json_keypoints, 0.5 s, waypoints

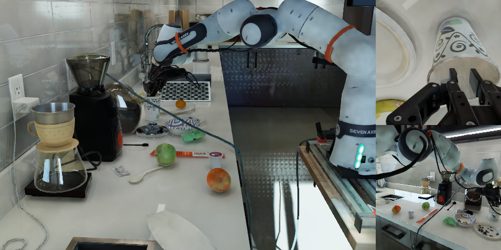R 723 -512 106, 33 -23 -91, 58 82 0, 23. Camera 437 1143 490, 7 -95 -30, -100 -7 0
{"arm": {"points": [682.7, -483.6, 216.0, 710.3, -529.5, 106.4, 735.2, -494.0, 106.5]}}

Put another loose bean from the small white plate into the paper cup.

{"arm": {"points": [671.4, -477.9, 265.9, 698.0, -523.0, 155.9, 722.9, -488.5, 156.0]}}
